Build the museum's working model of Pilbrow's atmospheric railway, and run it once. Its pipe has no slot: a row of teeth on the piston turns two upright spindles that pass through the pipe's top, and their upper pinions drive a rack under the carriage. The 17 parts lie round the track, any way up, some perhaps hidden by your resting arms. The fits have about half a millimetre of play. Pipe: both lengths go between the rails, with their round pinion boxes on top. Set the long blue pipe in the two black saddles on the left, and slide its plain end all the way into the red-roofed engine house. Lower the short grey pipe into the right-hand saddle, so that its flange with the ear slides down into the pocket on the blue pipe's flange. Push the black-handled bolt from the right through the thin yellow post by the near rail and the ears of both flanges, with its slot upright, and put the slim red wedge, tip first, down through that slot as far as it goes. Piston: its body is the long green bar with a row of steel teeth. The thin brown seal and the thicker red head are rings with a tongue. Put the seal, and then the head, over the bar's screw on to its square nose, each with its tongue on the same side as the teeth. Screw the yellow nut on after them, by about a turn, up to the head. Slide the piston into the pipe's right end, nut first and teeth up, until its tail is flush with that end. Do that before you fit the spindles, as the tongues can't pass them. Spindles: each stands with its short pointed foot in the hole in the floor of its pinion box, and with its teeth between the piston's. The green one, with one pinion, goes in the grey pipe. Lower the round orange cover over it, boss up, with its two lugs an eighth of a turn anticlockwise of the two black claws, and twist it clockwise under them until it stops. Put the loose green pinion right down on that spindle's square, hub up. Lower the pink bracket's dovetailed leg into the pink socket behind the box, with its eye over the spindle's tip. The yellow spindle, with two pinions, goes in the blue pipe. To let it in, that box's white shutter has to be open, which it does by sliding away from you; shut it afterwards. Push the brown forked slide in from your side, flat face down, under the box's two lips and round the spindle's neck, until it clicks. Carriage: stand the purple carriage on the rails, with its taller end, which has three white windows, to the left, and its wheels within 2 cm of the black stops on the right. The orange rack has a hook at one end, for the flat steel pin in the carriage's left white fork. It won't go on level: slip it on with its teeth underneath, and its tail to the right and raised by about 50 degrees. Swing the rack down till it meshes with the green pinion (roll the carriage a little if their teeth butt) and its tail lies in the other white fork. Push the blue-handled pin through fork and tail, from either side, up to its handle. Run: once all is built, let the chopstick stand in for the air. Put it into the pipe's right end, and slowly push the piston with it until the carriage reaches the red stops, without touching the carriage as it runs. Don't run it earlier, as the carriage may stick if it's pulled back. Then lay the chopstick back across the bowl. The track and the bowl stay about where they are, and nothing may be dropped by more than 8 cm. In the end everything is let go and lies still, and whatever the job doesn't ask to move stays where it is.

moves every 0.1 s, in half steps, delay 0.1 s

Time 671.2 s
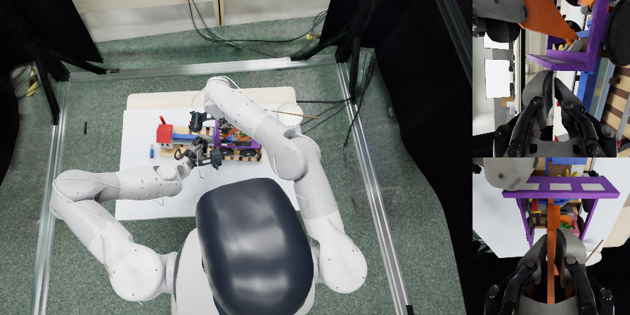C570 R498765375509600501504499600008e544685318 L480774373552531579510590458000e397699297

R494508500
R494508500
R497504500
hold
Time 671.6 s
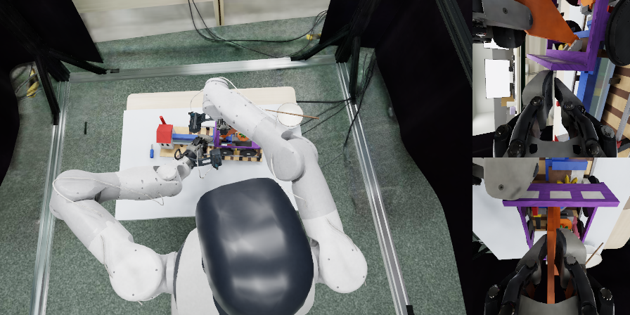C570 R497767375509600501504499600008e543686318 L480774373552531579510590458000e397699297

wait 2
R506502500501500508492
R508504499501500520492
R515504498501500523492
R517502496500500521492
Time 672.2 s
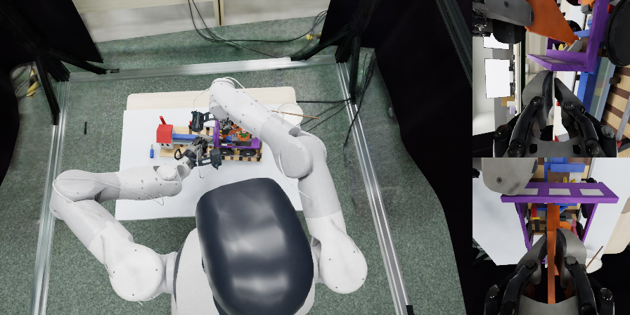C570 R498767375500600502504498600008e549683318 L480774373552531579510590458000e397699297

R517502496500500521492
R515502498501500523492
R512504495501500523492
R510508495500502524492
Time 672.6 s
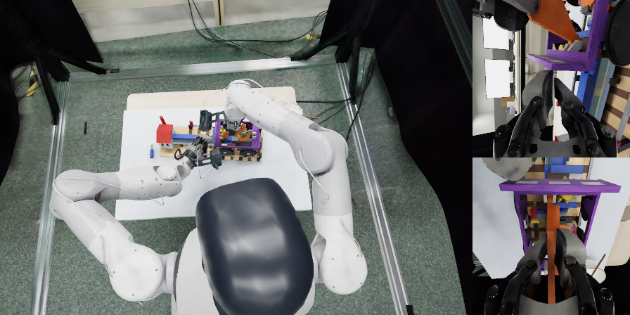C570 R500768375484599503504497600008e561678319 L480774373553531579510590458000e397699297

R508508497500502524492e560506505
R510508498500500521492
R507508495500500524492
R508508497500500524492
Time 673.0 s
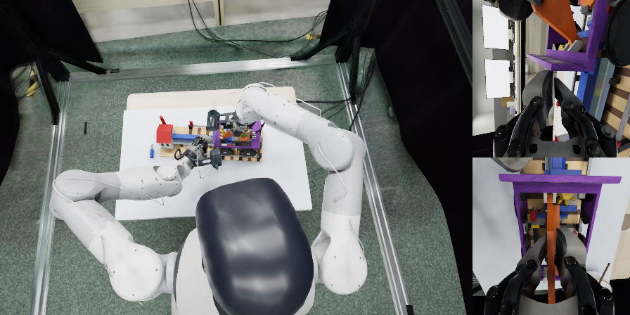C570 R502770375468595504504497600008e572679320 L480774373553531579510590458000e397699297

R508508497500502524492
R507510495500500524492
R507510495500500524492
R507510495499502523492
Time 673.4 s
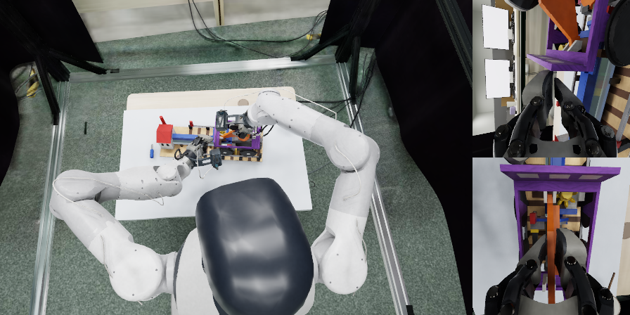C570 R504772375453588505504497600008e582681320 L480774373552531579510590458000e397699297

R504506496499502513492
hold
hold
hold
